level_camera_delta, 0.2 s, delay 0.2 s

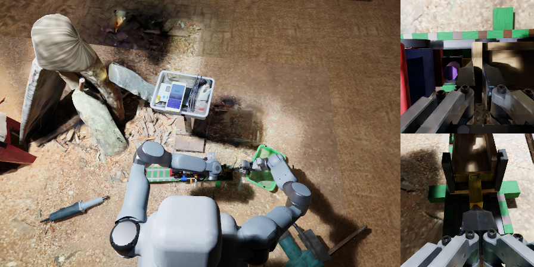R 208 1467 373, -80 60 -2, 0 3 100, 0. L 61 1446 378, 0 97 24, 100 0 0, 8. Camera 1568, 0 92 40, 100 0 0

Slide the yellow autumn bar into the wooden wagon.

R487500501500501501500 L500500500500500500492
